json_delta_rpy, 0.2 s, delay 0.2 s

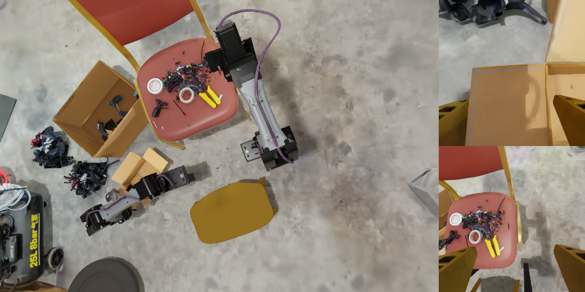R 305 -208 734, 57 9 -82, 0 -99 -11, 93. L 37 595 82, 56 24 -79, 53 -84 12, 94. Camera -76 -195 1659, 11 12 -99, -34 -93 -16

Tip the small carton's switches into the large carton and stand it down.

{"right": {"grip": 1.00}, "left": {"position": {"x": -5.7, "y": -6.3, "z": 25.6}, "rotation": {"roll": -0.1, "pitch": 0.2, "yaw": 0.0}, "grip": 1.00}}
